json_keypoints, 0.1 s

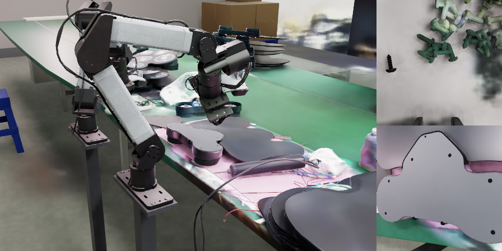R 234 -171 177, 39 53 -75, -4 -80 -59, 98. L 255 497 15, 16 13 -98, 3 -99 -12, 17. Camera -371 -1055 526, 48 80 -35, 86 -52 0
{"right": {"points": [187.6, -234.5, 266.8, 236.9, -123.1, 211.5, 231.6, -218.1, 141.6]}, "left": {"points": [235.0, 481.6, 132.5, 255.1, 478.5, 12.8, 254.0, 514.9, 17.3]}}

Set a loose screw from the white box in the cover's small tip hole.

{"right": {"points": [187.6, -234.5, 266.7, 236.8, -123.0, 211.5, 231.6, -218.1, 141.4]}, "left": {"points": [233.9, 481.2, 135.6, 253.7, 486.4, 16.9, 253.1, 506.3, 19.4]}}
